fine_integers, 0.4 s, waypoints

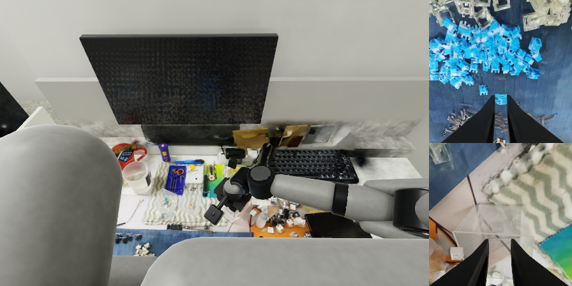R 384 13 55, 1 0 -100, 63 78 1, 21. L 175 126 46, 0 -1 -100, -100 4 0, 11. Base. Camera 63 62 715, 68 1 -74, 1 -100 0
38367,1283,5476,10396,29571,93,2114,17458,12627,4561,21748,-22533,159,1123,0,0,0

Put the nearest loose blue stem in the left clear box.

38344,1260,7815,10394,29575,113,2120,20012,19707,8227,21687,-22654,110,0,-1,2,-1
